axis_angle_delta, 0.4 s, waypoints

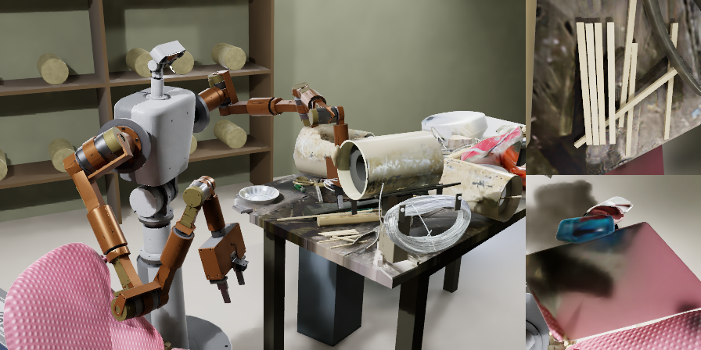R 422 -465 -1, 25 -1 -97, -1 -100 1, 84. L 620 -51 88, 15 -12 -98, 61 -77 19, 84. Camera 938 -1678 789, -32 88 -34, 94 34 0

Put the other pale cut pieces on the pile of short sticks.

done
